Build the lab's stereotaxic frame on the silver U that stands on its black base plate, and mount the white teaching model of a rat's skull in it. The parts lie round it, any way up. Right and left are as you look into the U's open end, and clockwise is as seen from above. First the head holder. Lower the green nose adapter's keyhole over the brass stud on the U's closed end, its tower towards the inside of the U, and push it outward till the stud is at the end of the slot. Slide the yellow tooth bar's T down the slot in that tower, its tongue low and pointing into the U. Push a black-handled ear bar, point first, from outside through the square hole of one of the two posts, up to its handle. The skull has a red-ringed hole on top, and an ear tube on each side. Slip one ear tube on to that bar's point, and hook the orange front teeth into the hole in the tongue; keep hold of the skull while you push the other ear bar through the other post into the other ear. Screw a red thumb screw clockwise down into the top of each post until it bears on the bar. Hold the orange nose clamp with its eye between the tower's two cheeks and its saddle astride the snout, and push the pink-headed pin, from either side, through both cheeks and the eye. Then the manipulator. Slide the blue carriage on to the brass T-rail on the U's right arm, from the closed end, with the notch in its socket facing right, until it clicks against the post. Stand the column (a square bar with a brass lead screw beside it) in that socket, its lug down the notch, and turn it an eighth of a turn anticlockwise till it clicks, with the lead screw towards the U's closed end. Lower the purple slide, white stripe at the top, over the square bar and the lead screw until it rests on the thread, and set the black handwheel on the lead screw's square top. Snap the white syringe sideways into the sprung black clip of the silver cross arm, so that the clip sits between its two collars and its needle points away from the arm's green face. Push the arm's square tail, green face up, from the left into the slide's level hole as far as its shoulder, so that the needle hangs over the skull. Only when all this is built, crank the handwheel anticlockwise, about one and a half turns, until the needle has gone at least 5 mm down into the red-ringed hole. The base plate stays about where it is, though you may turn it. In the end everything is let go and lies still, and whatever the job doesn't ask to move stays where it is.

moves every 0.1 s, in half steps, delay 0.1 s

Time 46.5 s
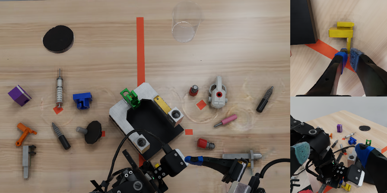C573 R512645262415512552553511584069e583612195 L505705262520597516555502417003e448643230

R564566491491528468500e449494430
R565562485487524469500e453488442
R559552483487520473500e460486454
R547540482489516479500e471486467
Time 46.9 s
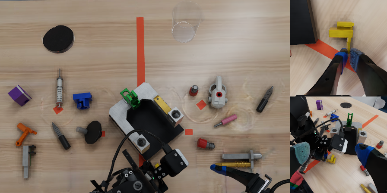C573 R524657261430531565568501573069e574612182 L505705262520597516555502417003e448643230

R531526485493510486500e483488481
R514512491496504494500e494494492
R506504496
R504504498
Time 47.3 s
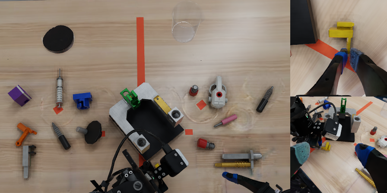C573 R529661259437538567572499569069e570610178 L505705262520597516555502417003e447643230

R502504498
R502502498
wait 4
R498494510506488496500 L478480501
R493488520512478493500 L456458504502504500498
R493488520514480493500 L460462506
R493488516512482495466 L454478506502506498498
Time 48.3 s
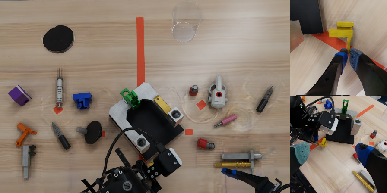C573 R528660261433538564567494574069e573611181 L500701262521596517554503416003e443641229

R491490514512478495466e538498538 L440486505502508496498
R489488516514476495479e544496544 L421490510504508500498
R494494510508484496500 L454492504
R494492510508486494500 L456490504504508496498
